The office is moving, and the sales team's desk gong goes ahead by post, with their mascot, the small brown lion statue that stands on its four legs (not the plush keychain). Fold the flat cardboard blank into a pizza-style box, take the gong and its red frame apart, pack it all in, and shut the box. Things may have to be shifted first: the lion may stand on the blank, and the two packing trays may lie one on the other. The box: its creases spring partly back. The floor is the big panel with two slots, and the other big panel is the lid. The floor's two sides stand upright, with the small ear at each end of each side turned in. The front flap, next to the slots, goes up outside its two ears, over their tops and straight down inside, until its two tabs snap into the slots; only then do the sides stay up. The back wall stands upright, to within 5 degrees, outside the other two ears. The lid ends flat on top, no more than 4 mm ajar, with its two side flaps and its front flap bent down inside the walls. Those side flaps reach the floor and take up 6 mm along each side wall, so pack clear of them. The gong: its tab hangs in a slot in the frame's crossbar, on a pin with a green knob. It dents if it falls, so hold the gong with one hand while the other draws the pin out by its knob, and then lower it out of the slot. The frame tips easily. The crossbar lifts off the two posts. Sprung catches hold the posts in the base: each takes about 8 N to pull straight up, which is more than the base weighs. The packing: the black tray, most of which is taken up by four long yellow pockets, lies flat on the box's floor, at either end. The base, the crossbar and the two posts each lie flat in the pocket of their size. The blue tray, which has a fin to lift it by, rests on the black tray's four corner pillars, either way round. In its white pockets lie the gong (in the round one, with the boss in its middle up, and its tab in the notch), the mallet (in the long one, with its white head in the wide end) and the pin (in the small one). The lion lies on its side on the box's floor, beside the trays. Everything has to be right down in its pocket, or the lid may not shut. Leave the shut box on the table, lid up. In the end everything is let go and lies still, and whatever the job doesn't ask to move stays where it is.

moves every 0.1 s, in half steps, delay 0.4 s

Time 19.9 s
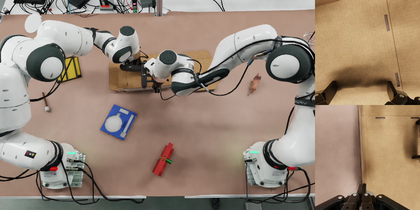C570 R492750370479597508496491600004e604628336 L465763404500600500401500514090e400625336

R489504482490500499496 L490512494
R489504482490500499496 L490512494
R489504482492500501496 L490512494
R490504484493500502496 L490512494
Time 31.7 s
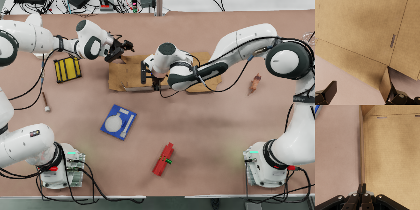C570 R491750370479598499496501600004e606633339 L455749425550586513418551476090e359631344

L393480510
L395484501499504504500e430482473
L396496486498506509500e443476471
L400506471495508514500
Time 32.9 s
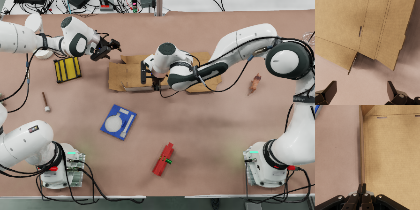C570 R491750370479598499496501600004e606633339 L433748424543590512414545474090e349626338

L496510438502500507500
L510504458502500507500
L525500474502500507500
L529486491502500510500
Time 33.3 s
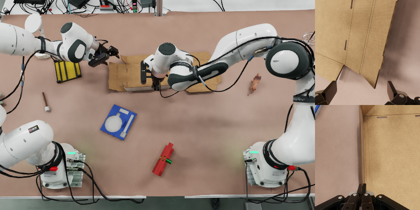C570 R491750370479598499496501600004e606633339 L430752414539592509412540475090e350622336

L531472501502498510500
L526458507503498508500
L522446511503498508500
L526444510502500507500
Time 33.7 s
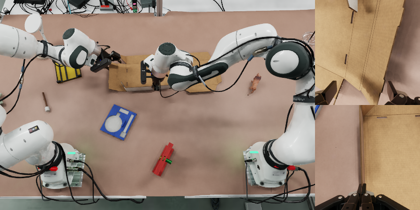C570 R491750370479598499496501600004e606633339 L435754408540591509412540475090e351620335

L533444508499500507500
L540450506499500507500
L547456507498498506500
L552462508
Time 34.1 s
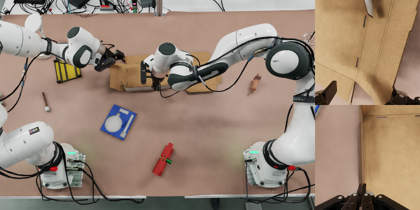C570 R491750370479598499496501600004e606633339 L441749408539592510412540475090e356618335

L554466508
L552474511495492509500
L549482514494486513500
L548492521492478522500
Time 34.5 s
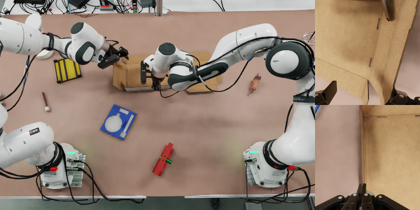C570 R491750370479598499496501600004e606633339 L447743408538592511411539476090e359615334

L550498525491474529500
L547502525491476529500
L546504527492478527500
L537508527492482525500
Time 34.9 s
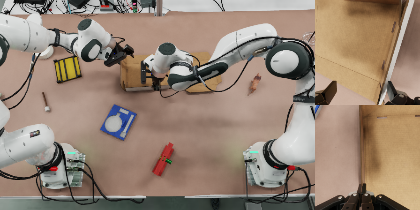C570 R491750370479598499496501600004e606633339 L455741409535593510411536472090e366615334

L532514528492482522500
L532520528491484519500
L532526528491486516500
L526526522494492510500
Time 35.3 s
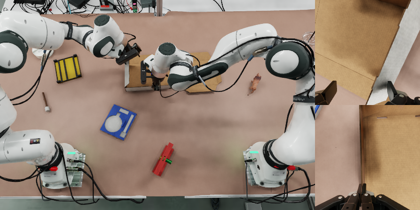C570 R491750370479598499496501600004e606633339 L462742411521597508411523460090e379615334

L517522520496496507500
L494506519
L470492519
L445478521
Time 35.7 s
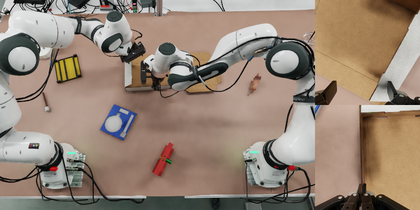C570 R491750370479598499496501600004e606633339 L466743412511599506413512452090e386617335

L425468522
L411472529492502503500
L406478532486504504500
L410490536479504503500
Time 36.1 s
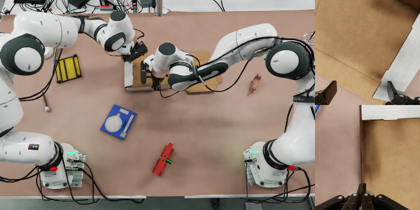C570 R491750370479598499497501600004e606633339 L466744414510599505414511450090e387620336

L421498542476504500500
L445504542477504499500
L459522541473502498500
L469540539470502498500
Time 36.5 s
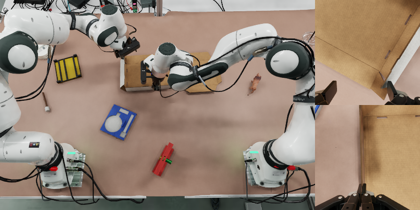C570 R491750370479598499497501600004e606633339 L454742420507600504415508448090e383619337

L485538529474502496500
L498550520473502498500
L508554509473502498500
L516548503476502500500
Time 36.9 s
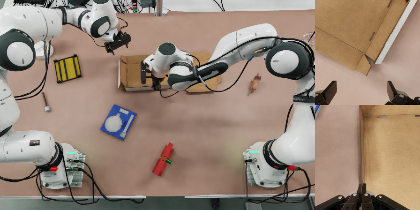C570 R491750370479598499497501600004e606633339 L441742426503600495415500447090e379622340

L519544503483502498500
L520536502487504497500
L514530499490504496500
L510518498493504496500
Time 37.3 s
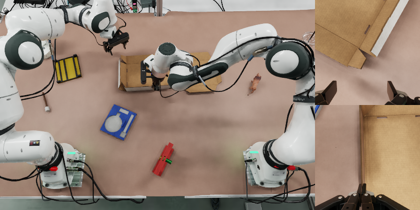C570 R491750370479598499497501600004e606633339 L437748429501599485416492446090e380631345

L507514498493504496500
L507514498495504496500
L507516498495506496500
L508520497495506496500
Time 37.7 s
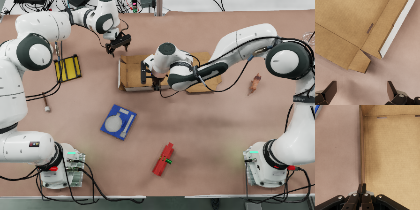C570 R491750370479598499497501600004e606633339 L438754429500598481417489446090e382638348

L510522498497506497500
L510518501497506497500
L509512502498506496500
L509506505498504496500
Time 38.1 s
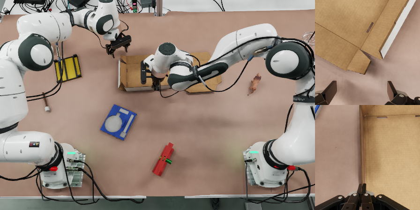C570 R491750370479598499497501600004e606633339 L438756429500598480417489446090e382639348

L506504505498504496500
L506504505498504496500
L507504504498504496500
L509504502498504496500
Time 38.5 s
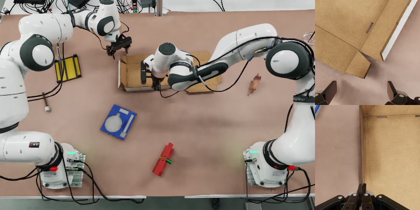C570 R491750370479598499497501600004e606633339 L438758428499598479417488446090e383640348

L510504501
L507502501
hold
hold
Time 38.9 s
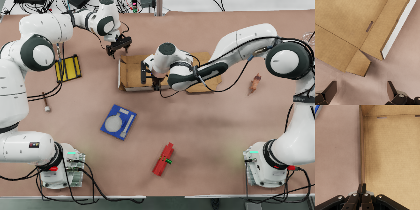C570 R491750370479598499497501600004e606633339 L438758428499598480416488447090e383640348

hold
L497498497
L498498496
L498498496
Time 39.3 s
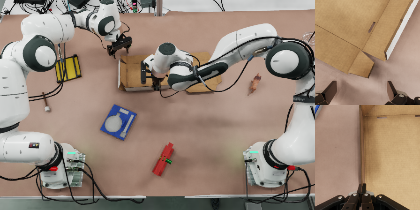C570 R491750370479598499497501600004e606633339 L440759429501598479415489448090e384641349

L498498496
L498498496
L498498496
L498498496
L498504493
L498508490
L499512486497502500500
L500516484
L500514479
L500510476
L501506472
L499502470
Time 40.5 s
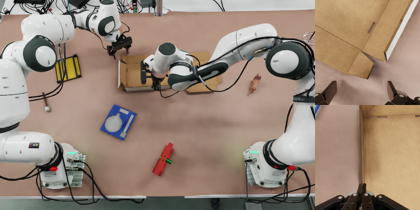C570 R491750370479598499497501600004e606633339 L439759428501598479415489448090e384641349

L499496467
L498492463
L496492459500498497500
L497492458
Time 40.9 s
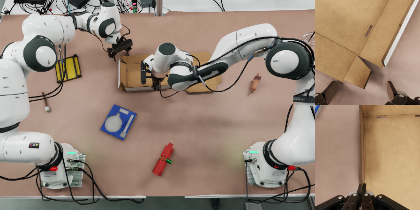C570 R491750370479598499497501600004e606633339 L440761425500597477415488449090e384641349

L497488460
L500482460
R502502504 L503478460496498499500
R503502505 L506474460
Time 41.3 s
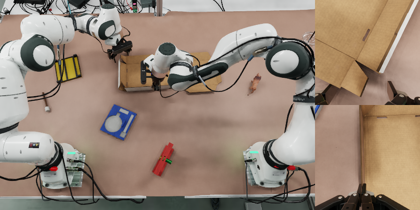C570 R491750370479598499496501600004e606633339 L440762423501597478415489449090e383639348

R503502505 L506472460
R503502505 L507472458498500499500
R503502505 L506470457
R503502505 L506470457501498498500
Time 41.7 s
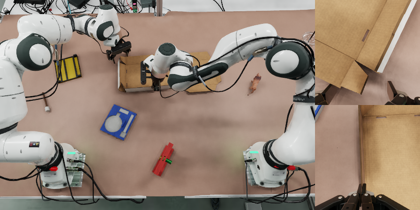C570 R491750369479598498496501600004e606633339 L439761422502597478415490449090e382637347

R503502505 L504476456504498498500
R503502505 L506480457508498497500
R503502505 L504484456511498496500
R503502505 L503484454511498496500
